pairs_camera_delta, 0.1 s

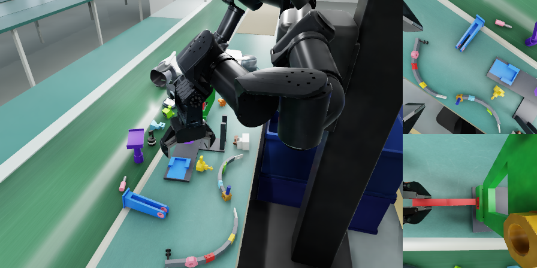R 13 -159 1528, -5 94 34, -99 -10 14, 12. L -38 58 835, -4 76 65, 94 -20 28, 107. Camera 788, 0 -82 -57

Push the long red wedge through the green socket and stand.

R: position x=-2 y=+3 z=+1 rotation rx=-0.1 ry=-0.1 rz=-0.3 grip=-12 | L: position x=+0 y=+0 z=+0
